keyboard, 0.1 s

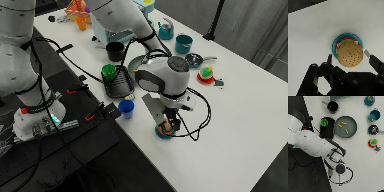R 105 715 415, 0 100 -1, -42 1 91, 88. Camera 791, 0 78 62, 100 0 0

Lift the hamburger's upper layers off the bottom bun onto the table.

> f4
